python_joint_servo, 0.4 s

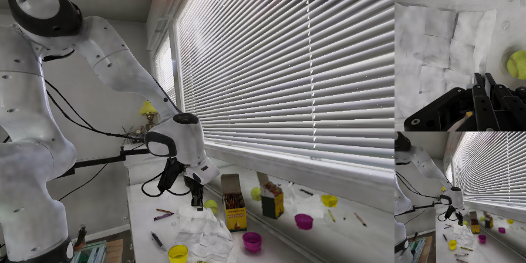R joints -13 -2 26 -154 56 156 -14, 423 122 110, 14 37 -92, 37 84 40, 9. Camera 263 -527 416, 26 96 -6, 96 -27 -9
arm.servo_j([-0.233, -0.043, 0.460, -2.694, 0.982, 2.719, -0.245])
arm.gripper.move(0.009)

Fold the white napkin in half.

arm.servo_j([-0.326, -0.108, 0.250, -2.785, 1.281, 2.459, -0.806])
arm.gripper.move(0.000)
